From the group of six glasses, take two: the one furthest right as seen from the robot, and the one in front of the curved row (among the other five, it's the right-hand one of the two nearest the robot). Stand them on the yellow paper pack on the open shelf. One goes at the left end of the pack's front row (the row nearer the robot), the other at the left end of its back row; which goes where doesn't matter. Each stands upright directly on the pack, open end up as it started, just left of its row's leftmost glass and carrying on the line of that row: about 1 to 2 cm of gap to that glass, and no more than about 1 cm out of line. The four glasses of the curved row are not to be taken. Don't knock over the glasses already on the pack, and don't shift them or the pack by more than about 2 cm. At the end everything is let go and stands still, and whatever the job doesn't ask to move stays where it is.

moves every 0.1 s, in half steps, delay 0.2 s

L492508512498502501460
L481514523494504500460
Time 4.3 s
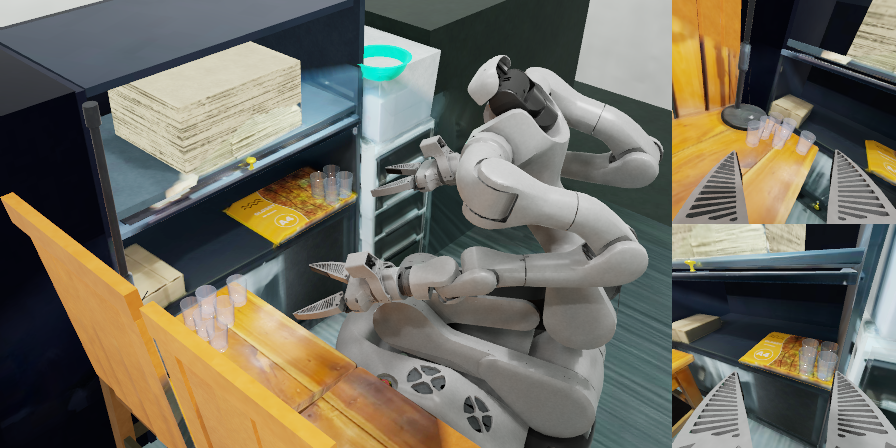C535 R531783697414539533536500593119e673728621 L483781578413537533523471593119e640728534

L468524539490504502468e450560451
L459528549488506503492e435574444
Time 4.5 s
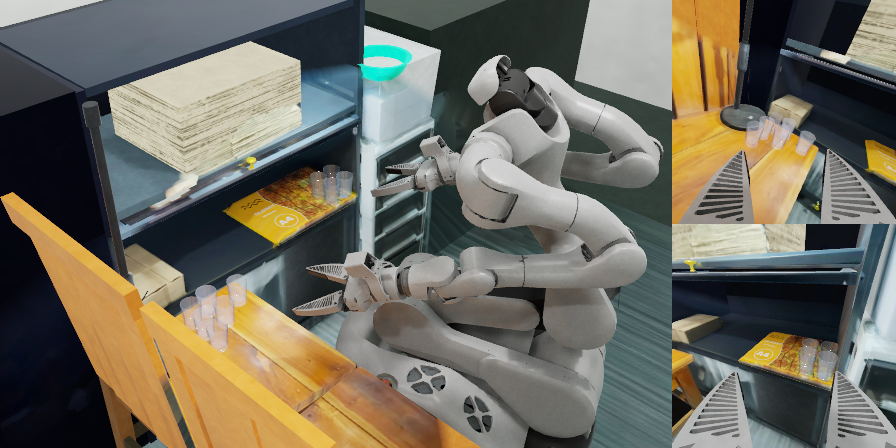C535 R531783697414539533536500593119e673728621 L483781578413537534524471593100e639729534

L467524547491508504500
L464522544489508504500
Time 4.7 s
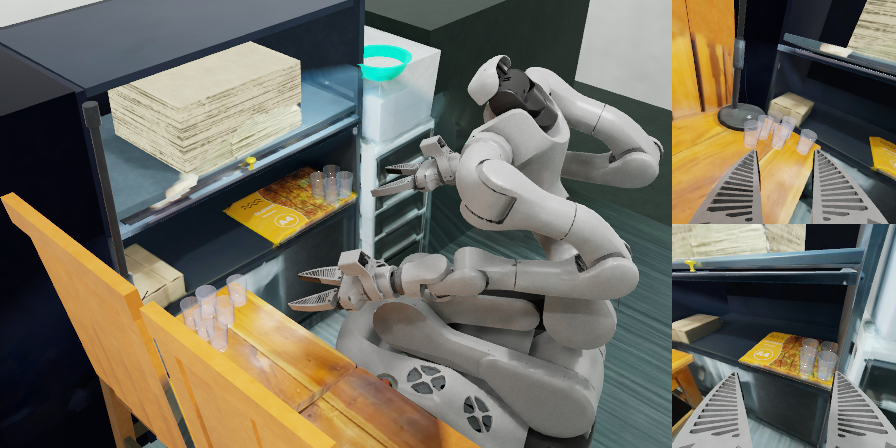C535 R531783697414539533536500593119e673728621 L479785582414538533525475594069e634736529

L459530549486508503500
L460526546488506503500e434564492
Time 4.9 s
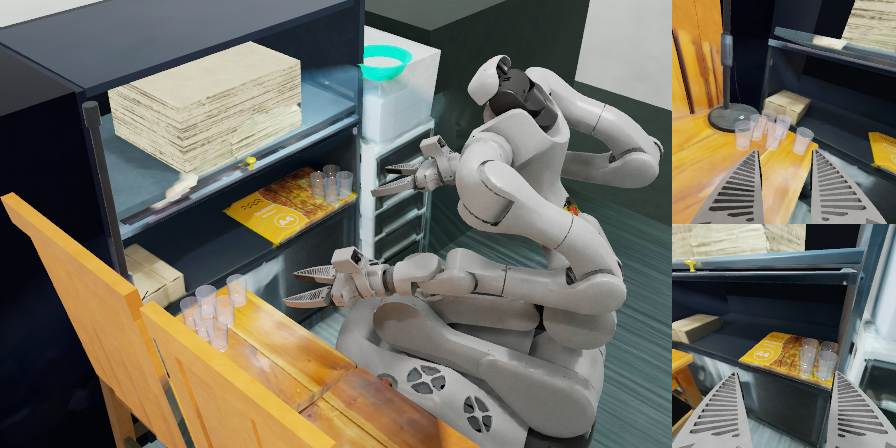C535 R531783697414539533536500593119e673728621 L476787587414539534528479594067e628743526

L458524547488506503500e431560495
L457528549486508503500
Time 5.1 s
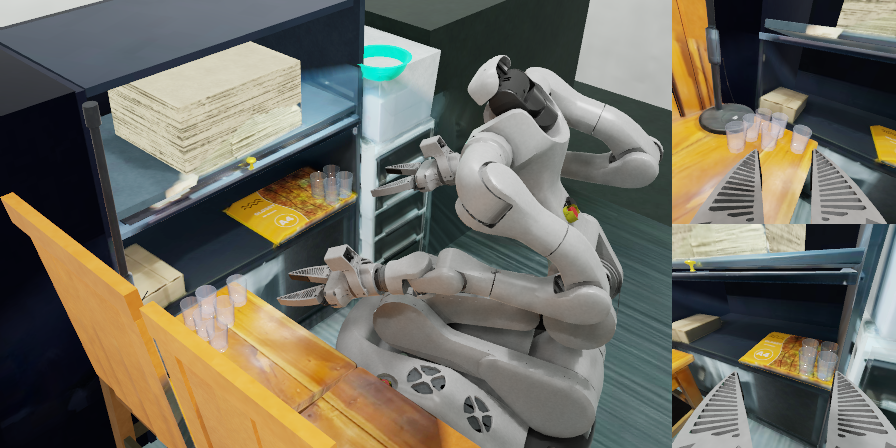C535 R531783697414539533536500593119e673728621 L472790592415540534530483594067e622749526

L459526544489506504500
L463522538491504504500
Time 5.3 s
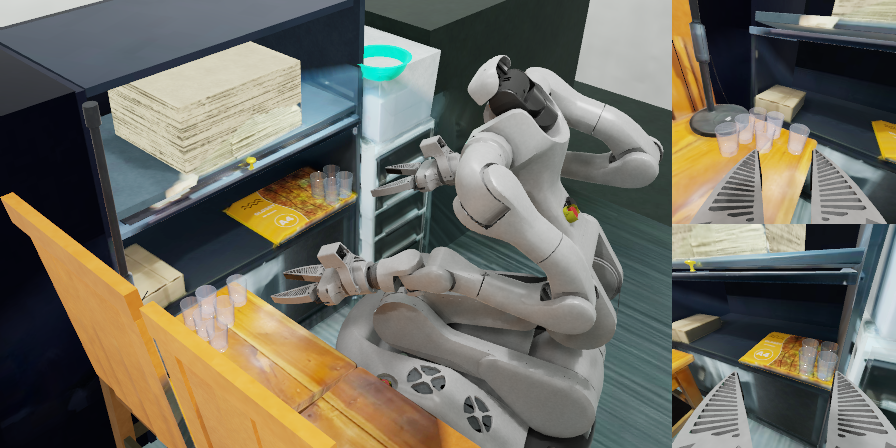C535 R531783697414539533536500593119e673728621 L469793595415540534531486594067e617754526

L468518532490504502500
L472516526493504503500
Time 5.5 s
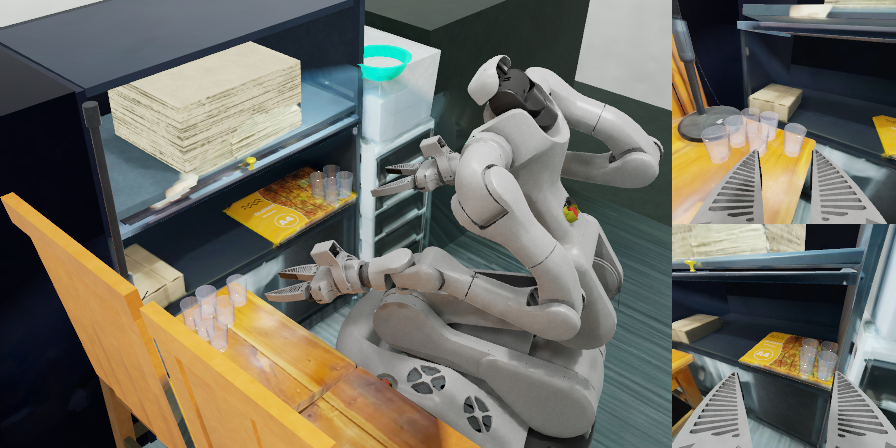C535 R531783697414539533536500593119e673728621 L465796601416541535534491594067e610760527

L477512522494504502500
L481510518494502502500
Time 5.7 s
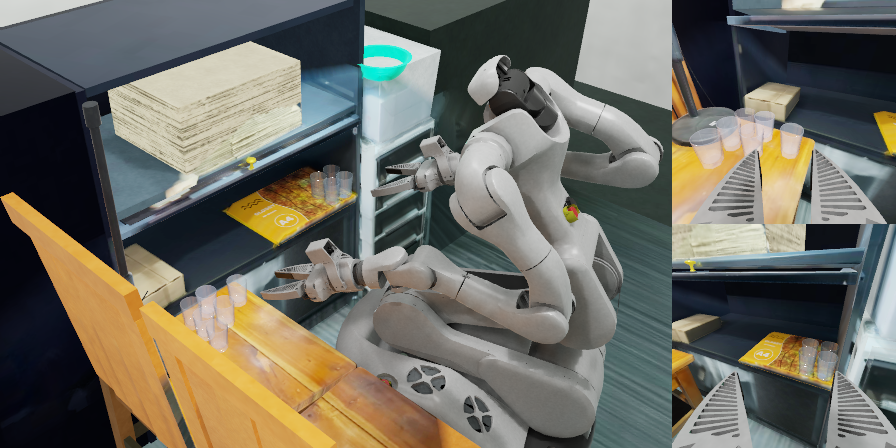C535 R531783697414539533536500593119e673728621 L462798605416541535536494593067e605763528

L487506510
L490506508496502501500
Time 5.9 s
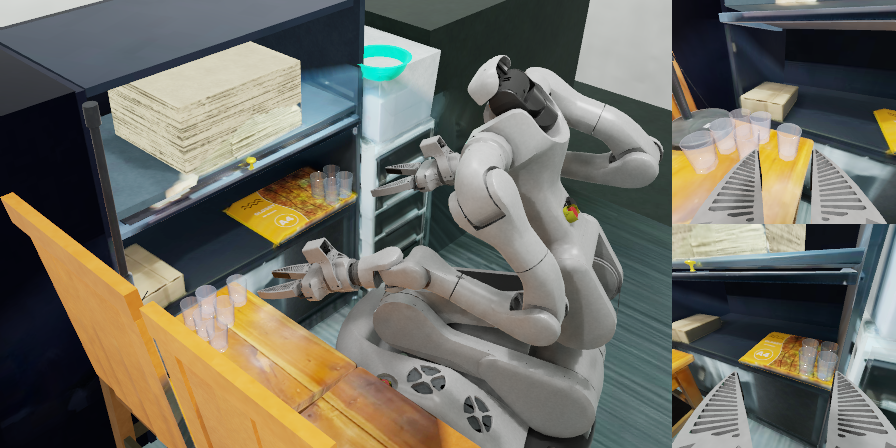C535 R531783697414539533536500593119e673728621 L460799607416541535537496593067e602765529

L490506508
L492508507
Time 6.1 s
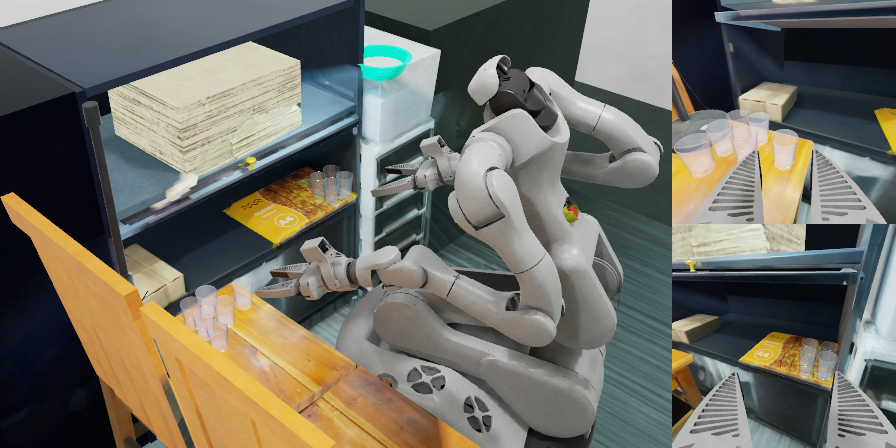C535 R531783697414539533536500593119e673728621 L459800608416541535537497593067e601766529

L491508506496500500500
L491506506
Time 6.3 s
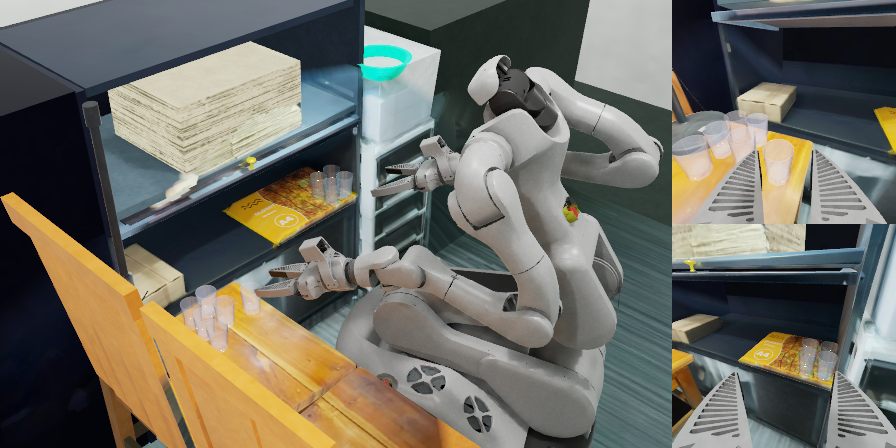C535 R531783697414539533536500593119e673728621 L458800609416541535538498593067e599767529

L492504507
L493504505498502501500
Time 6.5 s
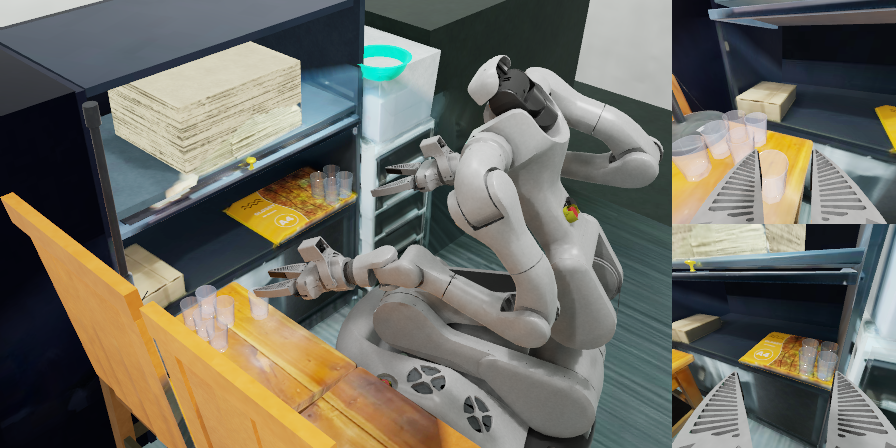C535 R531783697414539533536500593119e673728621 L458801609416542535538498593067e598767530

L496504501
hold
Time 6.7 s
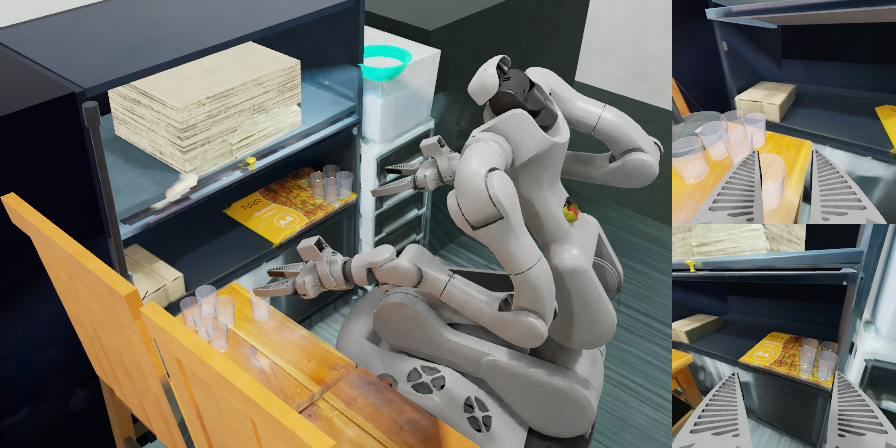C535 R531783697414539533536500593119e673728621 L457801611416542535538499592067e597768530

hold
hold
